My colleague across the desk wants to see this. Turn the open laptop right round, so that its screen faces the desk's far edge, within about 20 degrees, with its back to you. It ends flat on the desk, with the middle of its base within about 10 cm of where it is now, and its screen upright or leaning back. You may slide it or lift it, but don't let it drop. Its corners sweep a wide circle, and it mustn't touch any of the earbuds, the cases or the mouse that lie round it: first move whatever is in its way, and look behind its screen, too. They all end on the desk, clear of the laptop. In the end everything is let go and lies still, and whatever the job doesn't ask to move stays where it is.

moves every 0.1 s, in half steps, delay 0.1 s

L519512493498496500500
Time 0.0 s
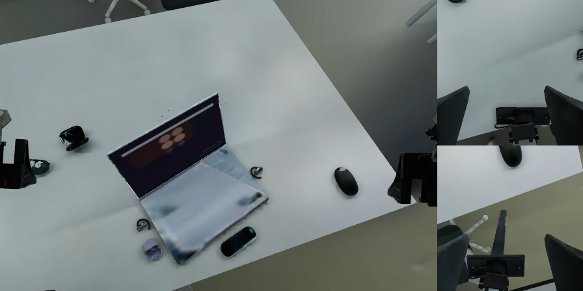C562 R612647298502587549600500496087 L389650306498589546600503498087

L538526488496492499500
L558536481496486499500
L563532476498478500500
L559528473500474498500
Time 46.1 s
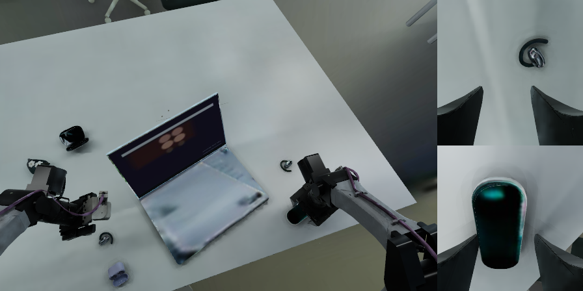C562 R575722304515599508560498420063 L415708291545589508518500402055

R485412516515502505500 L525510581505506446507
R482414511517502505500 L527510582507504444507
R484432512515502505500 L533508583509504445508
R485450516513502504500 L539508583509504445500
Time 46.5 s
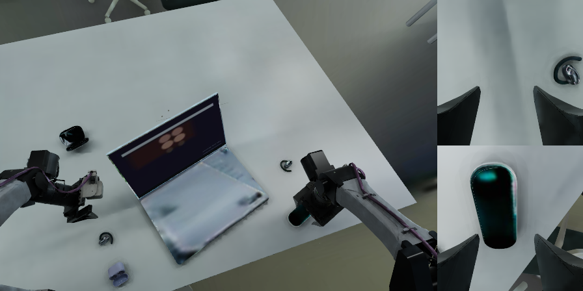C562 R575714302515599506560496420063 L416710306567574509518496402062

R487462518513502504500 L547506583509504447507
R489464516512502504500 L554504578507504448505
R489464516512500504500 L550500563505504456500
R489464516512500504500 L560500557504508462500
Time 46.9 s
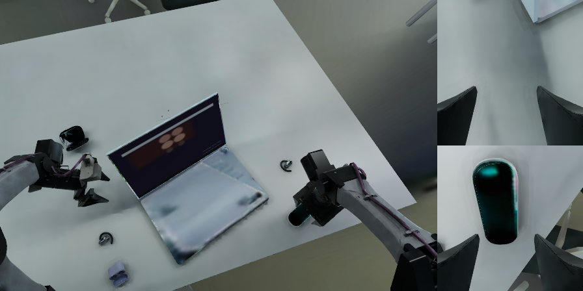C562 R575713302515599507559497419063 L420712319581557511516496401069

R490468512512500504500 L568500556504510466500
R494480509508500503500 L578502558504512466500
R498492502 L580506546501514470500
L574508533496512473500
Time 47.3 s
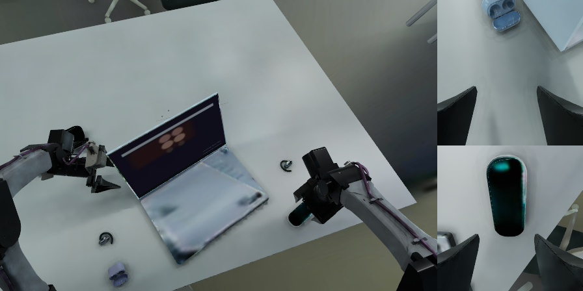C562 R573709304513598512559502419063 L429711331590542510511500401069

L565508523495510479500
L554510515495508483500
L543510509492506487500
L538514504492506488500
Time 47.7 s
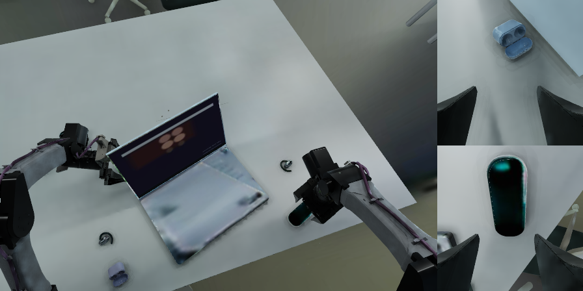C562 R573708304513598512559502419063 L438711337594533506506502400069

L534518502491504490500
L533520497493504493500
L531520495491504492500
L530522491489504494500
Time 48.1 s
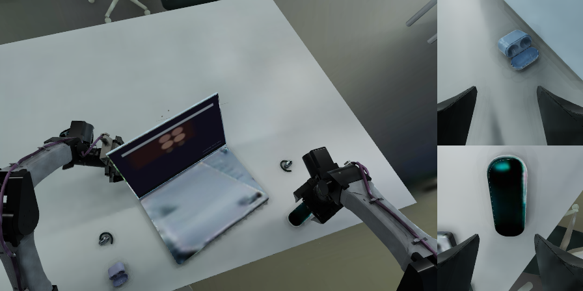C562 R573708304513598512559502419063 L441711339595531505504504400069

L528526490489504494500
L528524492489504494500
L522522491489504494500
L516520490488502496500
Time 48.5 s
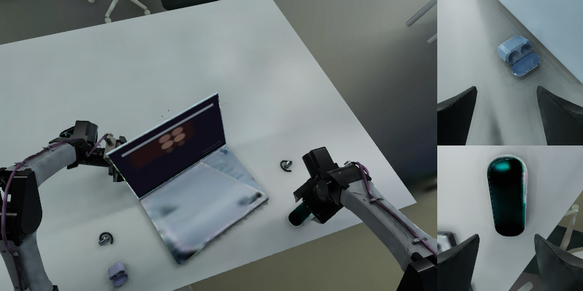C562 R573708304513598512559502419063 L444712339596529504503504400069

L513518492490502496500
L512516492492502497500
L512516492492502497500
L512516492492502497500
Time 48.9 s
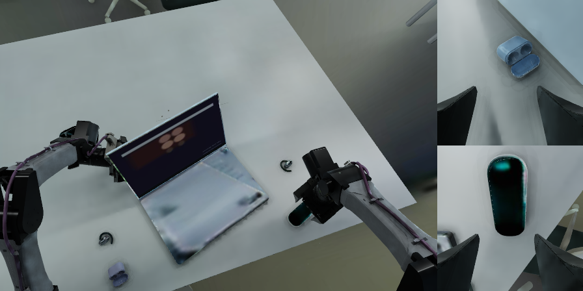C562 R573708304513598512559502419063 L444712339596529503503503400069

L512516492492502497500
L507512493
L503504496
hold
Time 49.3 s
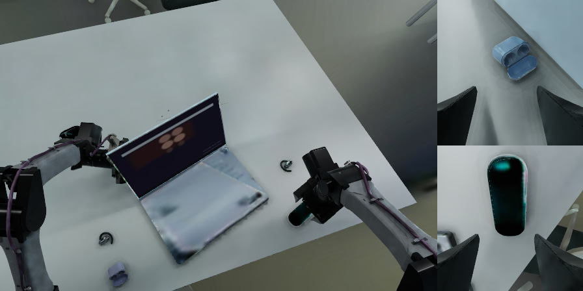C562 R573708304513598512559502419063 L446714338596528502502500400069

hold
hold
L511502498494498499500
L521502495487494496500
L529506487477492494494
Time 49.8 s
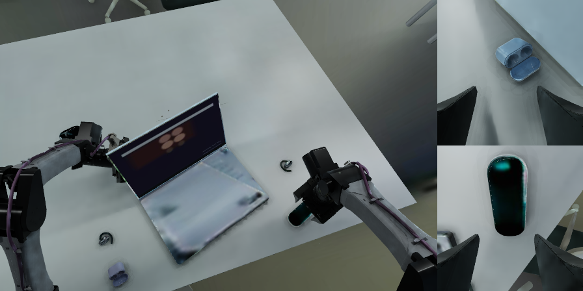C562 R573708304513598512559502419063 L447714340596527503502502400069

L531506471463490492494
L531498471461490491494
L531492471459488491500
L529488474461490493500
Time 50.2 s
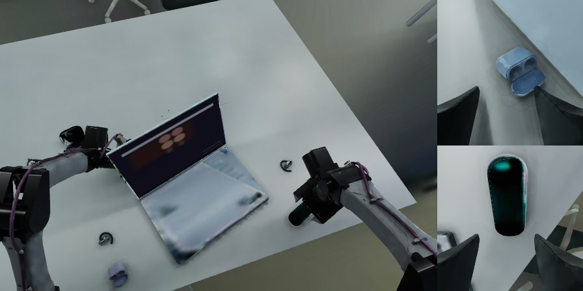C562 R573708304513598512559502419063 L452716340597522505506495400063

L527486474460490495500
L521484483472492497500
L520486487480494499500
L517490493486496502500
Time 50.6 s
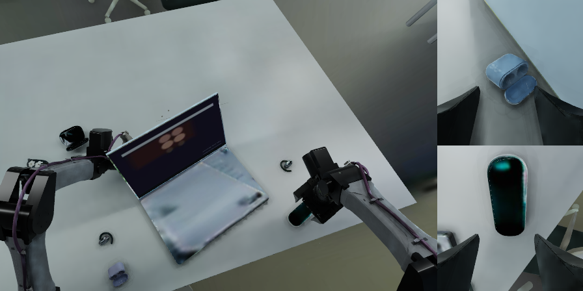C562 R573708304513598512559502419063 L457716338598519505509481402062

L515494494489496502500
L512496500495496503500
L510498504497496504500
L512502504497496504500
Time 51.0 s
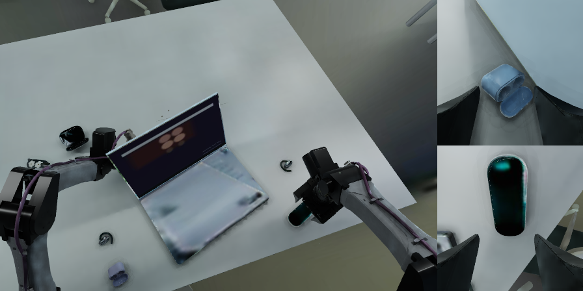C562 R573708304513598512559502419063 L460715338598518504508477403062

L511504508499494504500
L507506505499494504500
L502510502497494506500
L496512501497494506500
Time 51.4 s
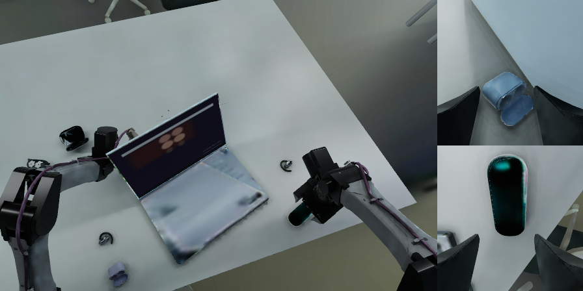C562 R573708304513598512559502419063 L462714338598517504508478403062

L496512501497496506500
L496512499497496506500
L496510501499496504500
L497508504
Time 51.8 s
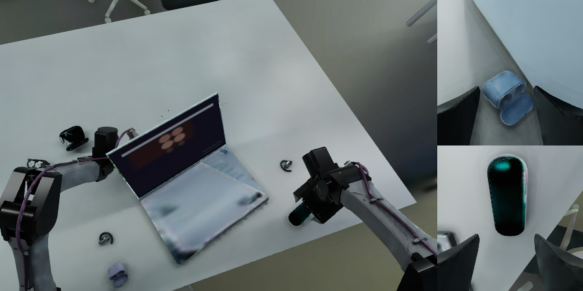C562 R573708304513598512559502419063 L462715338598518504509476403062

L498508502
L498506500
L498504498
L498504498
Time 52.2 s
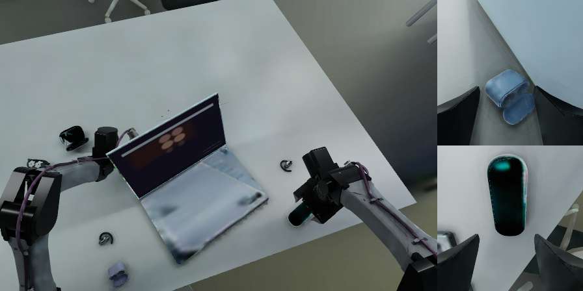C562 R573708304513598512559502419063 L462715339598519505510477403062

L498504498
L500502498
hold
hold
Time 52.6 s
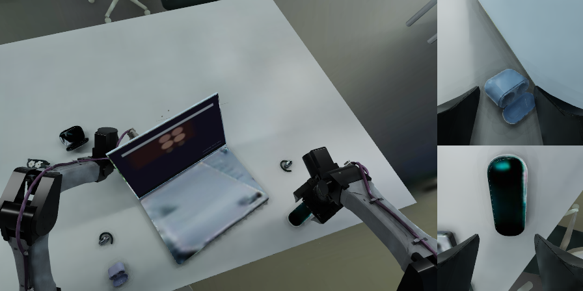C562 R573708304513598512559502419063 L462716338598520506510477403062

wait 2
L494500499500506500500
L488498498502512500500
L483494503510518502510
L483496507518520499510
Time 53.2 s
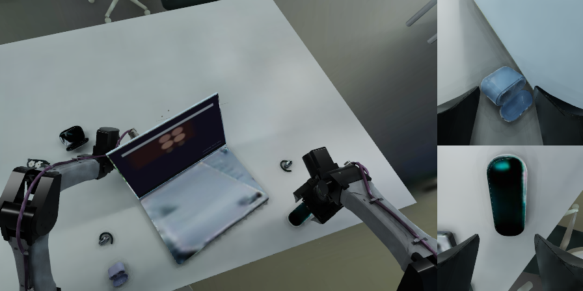C562 R573708304513598512559502419063 L461716336598521501507471404064

L482498509525520498507
L487502508533520495500
L488504510539518496500
L490504512535512496500
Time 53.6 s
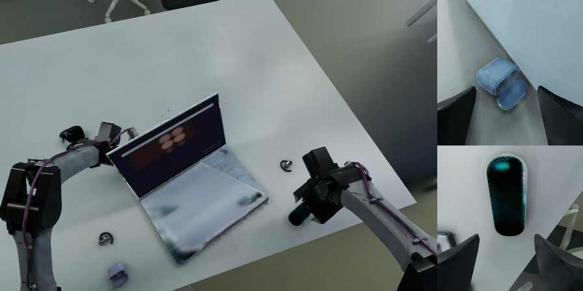C562 R573709304513598512559502419063 L458715335597523492499471404071

L493506517535508496500
L495506517533504497500
L496504513523502498500
L495502507512500500500
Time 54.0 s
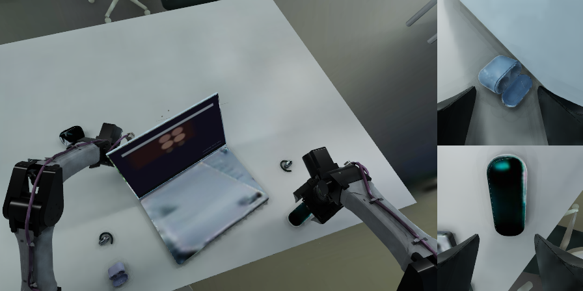C562 R573709304513598512559502419063 L458717335597522490493488401071

L493498503
L493498503
L493498503
L493498503
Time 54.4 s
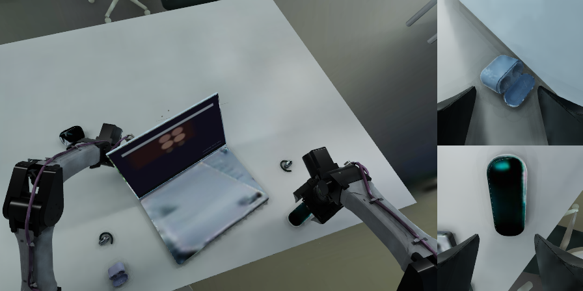C562 R573709304513598512559502419063 L458717336597522490492491401071

L494498501
L494498501
L494498501
L493498503
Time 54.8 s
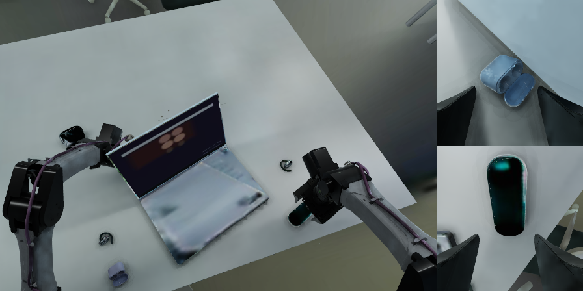C562 R573708304513598512559502419063 L458717336597521490492492401071

L495498503
L495498503
L496496501
L498498502
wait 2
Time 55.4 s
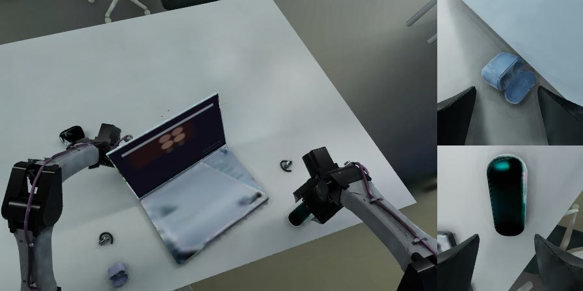C562 R573708304513598512559502419063 L457717336597522491493492401071

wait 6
L508498503
L515498507
L516498513
L515498517
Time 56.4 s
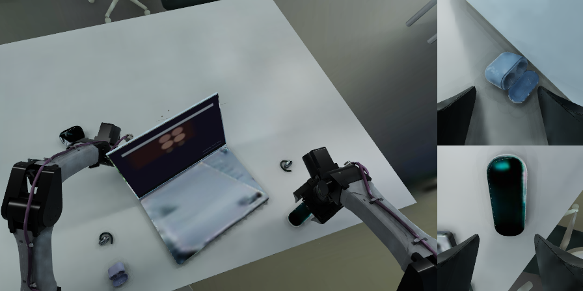C562 R573708304513598512559502419063 L457717337597523492494493400071

L516498523
L520498528
L522502526497502493500
L523508522495502493500
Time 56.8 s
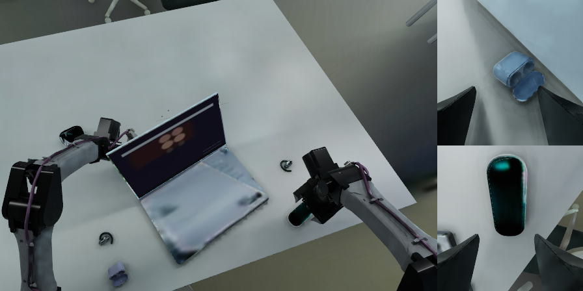C562 R573708304513598512559502419063 L457716341596526494496494400071

L520508511495502493500
L522506514497502493500
L522504514499502494500
L522504514497502493500
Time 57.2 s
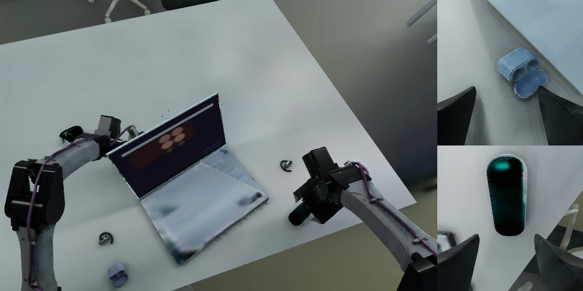C562 R573708304513598512559502419063 L458716344596527496498493400071

L522506514497500493500
L522506514497500493500
L523508510495500495500
L520510499493502495500
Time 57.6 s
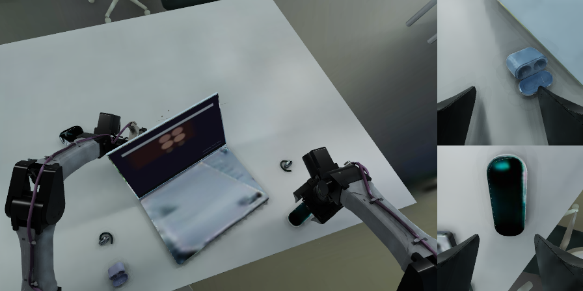C562 R573708304513598512559502419063 L458716349596527500502495400071

L519512493493504495500
L518512491495506493500
L518512491497506493500
L518512489497508493500
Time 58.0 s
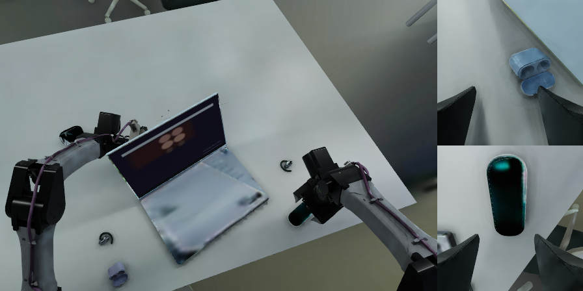C562 R573708304513598512559502419063 L459716349596527501503493400071

L518512487497508493500
L516512488497508493500
L511510494499506496500
L506506499
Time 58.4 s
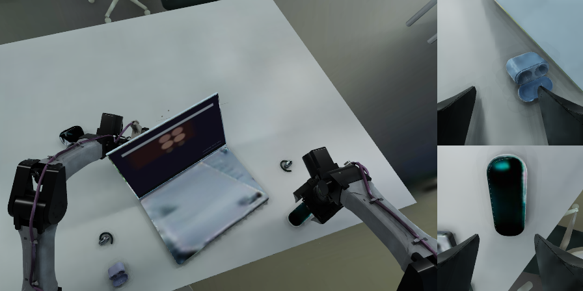C562 R573708304513598512559502419063 L461716348597525499501491400071

L500504502
L500504502
L500504502
L498504502
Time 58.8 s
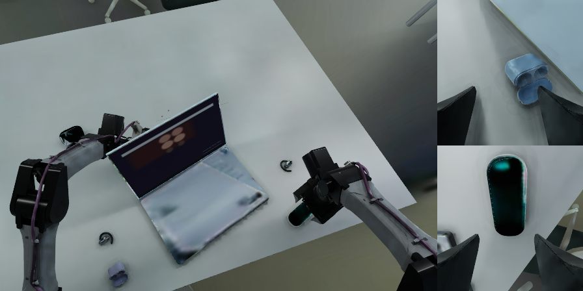C562 R573708304513598512559502419063 L461716348597524498500491400071

L498504502
L498504502
L498504502
L498504502
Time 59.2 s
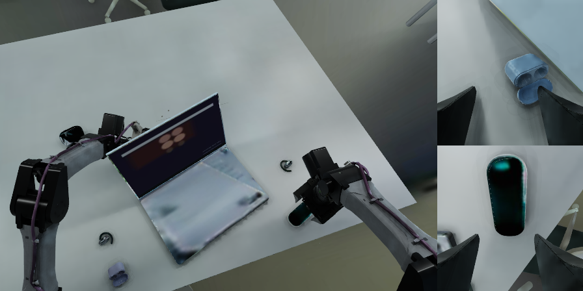C562 R573708304513598512559502419063 L461716348597524497499492400071

L498504502
L498504502
L496494499500498500500
L492484499
L487480492499498496500
L482476485499496494500
L480476474499496492500
L477470468500496490500
L479470466498494489500
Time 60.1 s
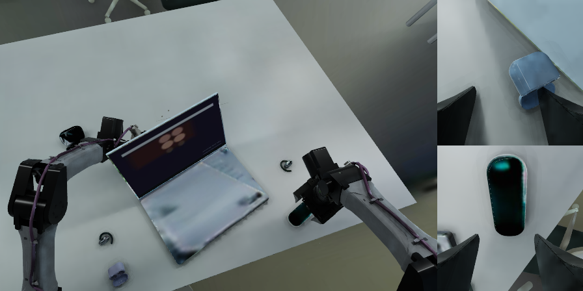C562 R573708304513598512559502419063 L460717346598522498499494400071

L484472463496494487500
L487472467491496490500
L491478466485496491500
L494480473491496492500
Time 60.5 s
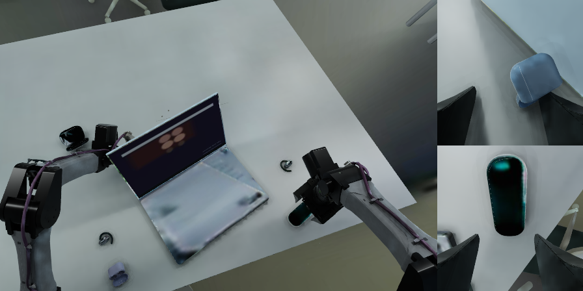C562 R573708304513598512559502419063 L459717343598517501501498400071

L495484471491496492500
L494484473488498496500
L496490475487498496500
L499494480490498496500
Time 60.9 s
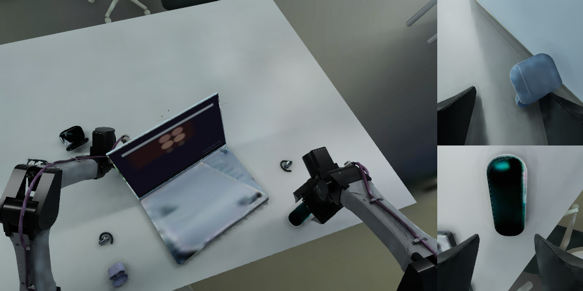C562 R573708304513598512559502419063 L459717341599515502502499400071

L502498478490496496500
L502502478488496496500
L497502479486496500500
L497502481484496501500
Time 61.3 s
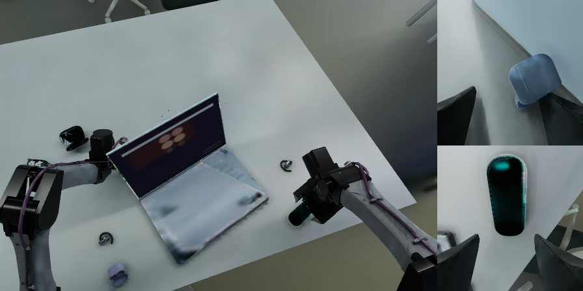C562 R573708304513598512559502419063 L459717341599512504503502400071

L497502481486498500500
L497502481486498500500
L497502481488498500500
L497502481488500500500
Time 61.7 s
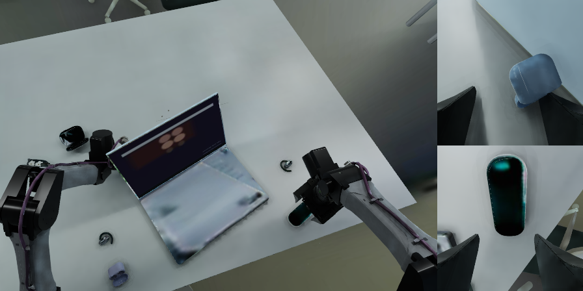C562 R573708304513598512559502419063 L459717341599512505505500400071

L497500483490500500500
L498498488
L499498494
L498496498
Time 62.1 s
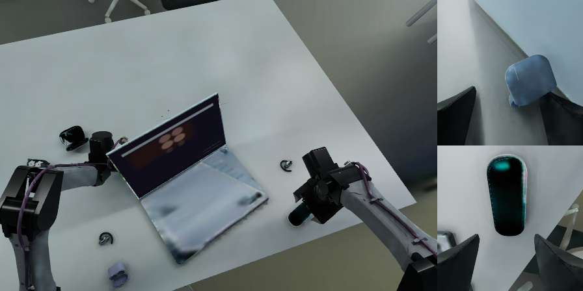C562 R573708304513598512559502419063 L458718339599512505505496400071

hold
hold
hold
hold
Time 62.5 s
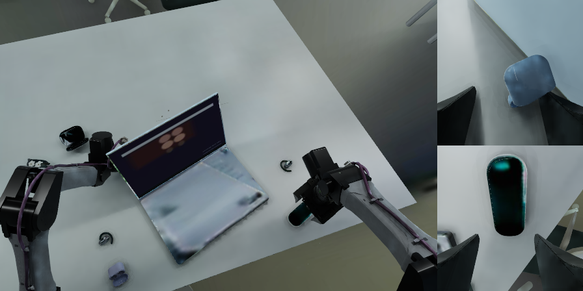C562 R573708304513598512559502419063 L458718339599512505505496400071

hold
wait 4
L499498506
L494498511
L493498519
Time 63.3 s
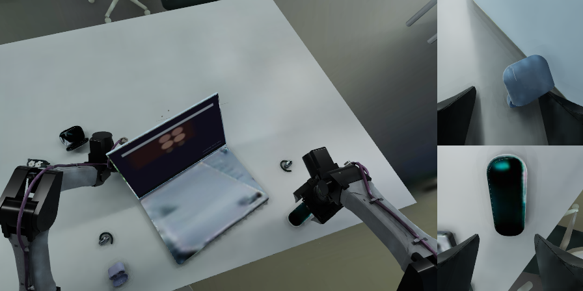C562 R573708304513598512559502419063 L458717338599512504505495400072

L492498525
L489498531
L486500534508498499500
L483502540508498499500
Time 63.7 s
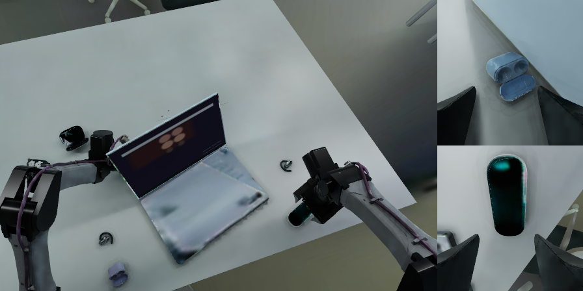C562 R573708304513598512559502419063 L458717338599513503504491400072

L483502542511498498500
L485502544512498498500
L485502540510500500500
L485502540510500500500
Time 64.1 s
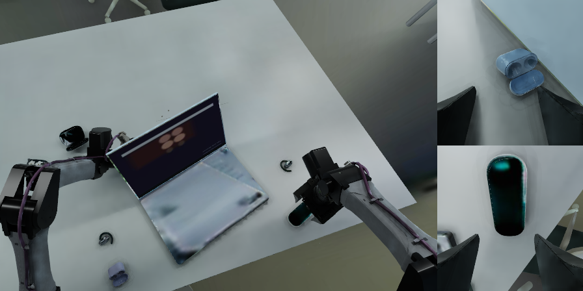C562 R573708304513598512559502419063 L456717341599513503504491401072

L485504542514500498500
L486504538514498498500
L488502537512498498500
L488502537510498500500
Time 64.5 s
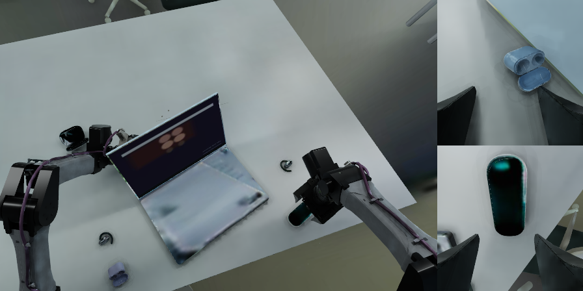C562 R573708304513598512559502419063 L455717344599513503504490401072

L488502535510498500500
L489502531512500500500
L491502529512500500500
L493504527514498498500
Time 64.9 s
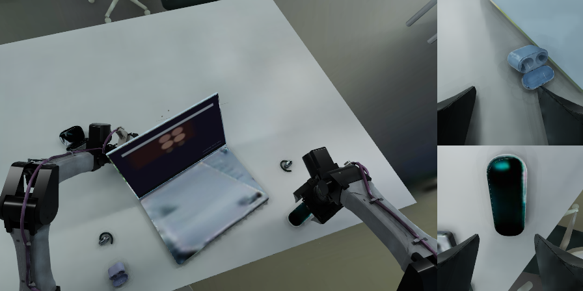C562 R573708304513598512559502419063 L454717345599513502504489401072

L493504527512498498500
L493504519506498499500
L494504511
L498500512
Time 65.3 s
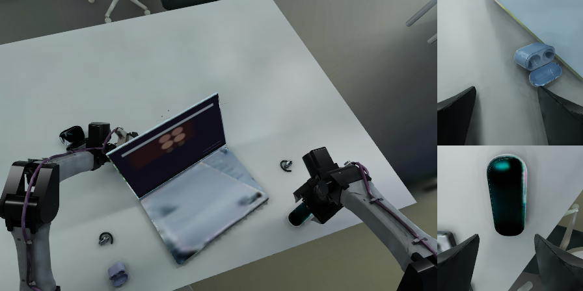C562 R573708304513598512559502419063 L454717347599513503504494400072

L499500508
L499500506
L499500504
hold
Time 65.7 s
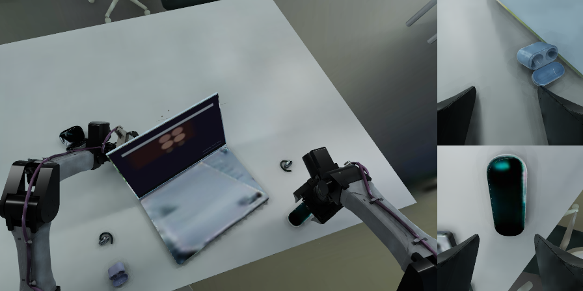C562 R573708304513598512559502419063 L453717348599512504504494400072

hold
hold
hold
L491498494
L482498489
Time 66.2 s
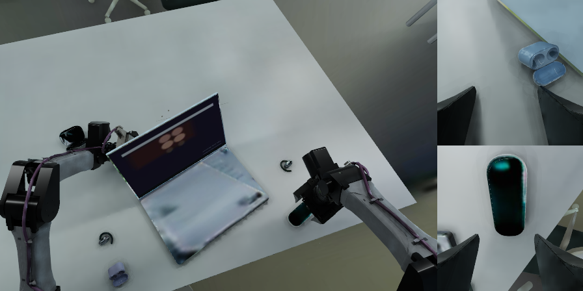C562 R573708304513598512559502419063 L453717348599512504504495400072

L481496481502500502500
L486496473502502502500
L499496469503502505500
L510496467505504505500
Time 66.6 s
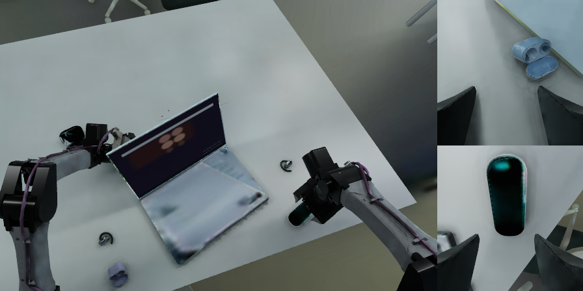C562 R573708304513598512559502419063 L451717346599512503503494400072

L517496460501504506500
L523496457499504506500
L520496465497504506500
L524496463495506505500
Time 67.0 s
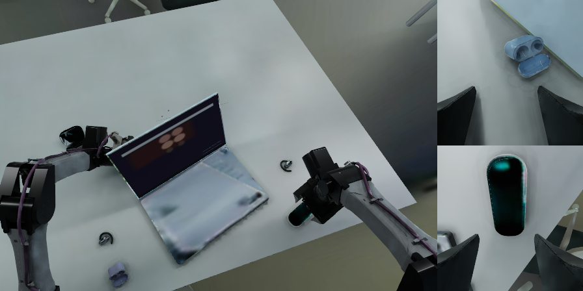C562 R573708304513598512559502419063 L451718343599512502503497400072

L526494466497506506500
L526496464497506504500
L524496467497504504500
L522496467495504503500
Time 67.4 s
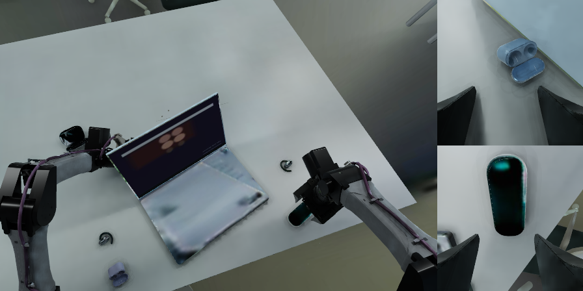C562 R573708304513598512559502419063 L453718341599513501501498400072

L524496467491506505500
L528496466491506505500
L529496470495506503500
L525498474495504503500
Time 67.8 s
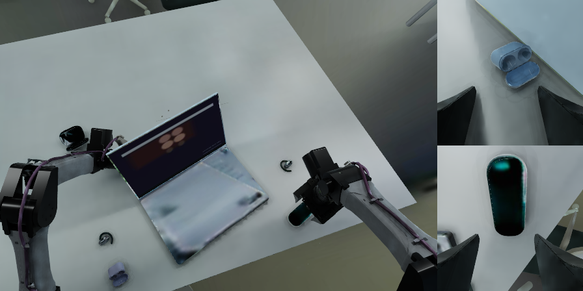C562 R573708304513598512559502419063 L455718340599513499499498400072

L516498474493504503500
L510496475491502503500
L512496478493502503500
L511496480493502503500
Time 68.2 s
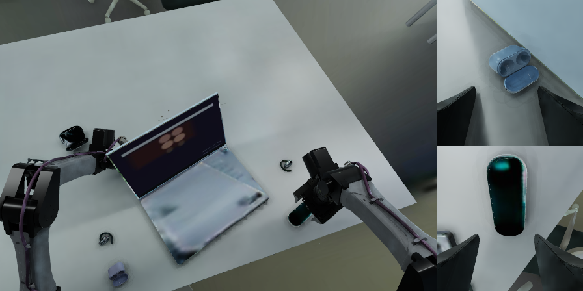C562 R573708304513598512559502419063 L456718339599513498498499400072

L510496477491502503500
L509496481493502503500
L506496487
L503498494
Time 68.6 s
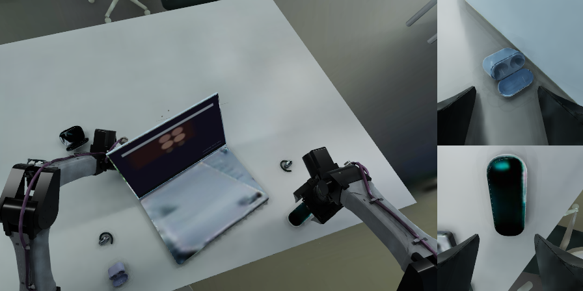C562 R573708304513598512559502419063 L457718338599514497497497400072

hold
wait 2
L504498501
L508498501
L512500500
